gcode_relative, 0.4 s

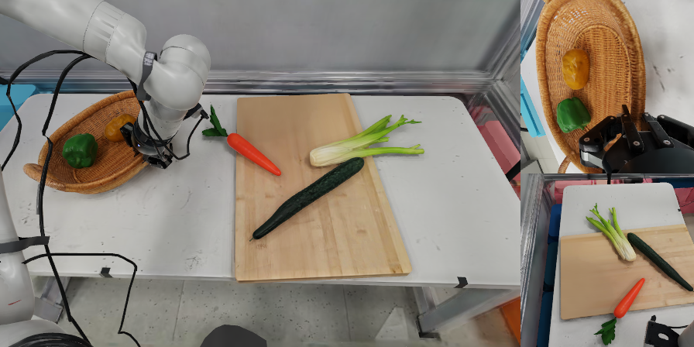R 370 316 57, 0 58 -82, -1 -82 -58, 15. Camera 98 -204 619, 52 33 -78, 51 -86 -2

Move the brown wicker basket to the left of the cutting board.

G91 G1 X-0.2 Y-1.2 Z0.7 A0.0 B0.0 C0.0 S46.0
